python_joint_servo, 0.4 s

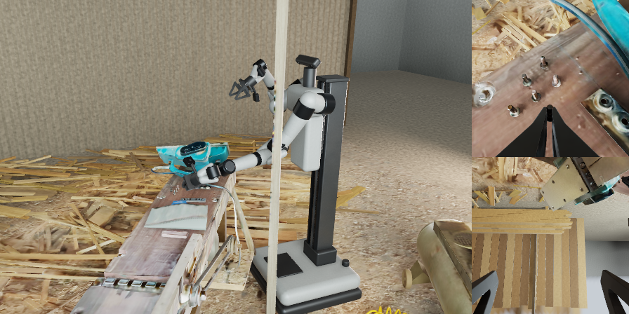R joints 40 70 119 -142 15 -69 -81, 282 -252 372, 80 0 -60, -1 100 -2, 89. L joints -9 -25 23 -80 -59 -1 -79, 625 44 40, 42 -74 -53, -89 -44 -9, 4. Camera 982 1775 818, -31 -89 -34, -94 33 0
right.servo_j([0.702, 1.226, 2.076, -2.479, 0.264, -1.211, -1.407])
right.gripper.move(0.089)
left.servo_j([-0.163, -0.442, 0.396, -1.400, -1.022, -0.017, -1.372])
left.gripper.move(0.004)

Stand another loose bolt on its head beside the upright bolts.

left.servo_j([-0.207, -0.409, 0.413, -1.288, -0.914, 0.009, -1.301])
left.gripper.move(0.000)
